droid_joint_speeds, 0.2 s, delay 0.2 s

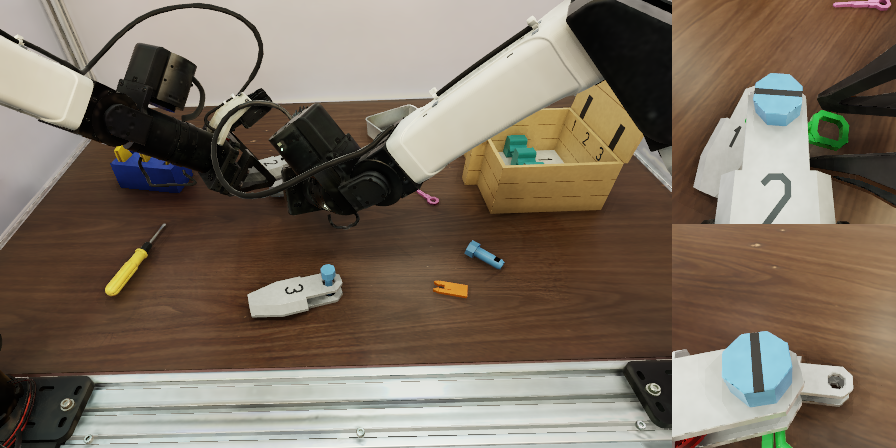R joints 65 128 83 5 36 31, 329 63 61, 80 31 -52, 32 -94 -7, 39. L joints -31 94 47 3 22 19, 328 135 88, 39 -66 -64, -86 -51 1, 49. Camera -215 10 454, 75 1 -66, -1 -100 -3

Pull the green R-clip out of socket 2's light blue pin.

[0.00, 0.00, -0.01, 0.01, 0.00, 0.00, 0.55, 0.00, 0.00, 0.00, 0.00, 0.00, 0.00, 0.94]
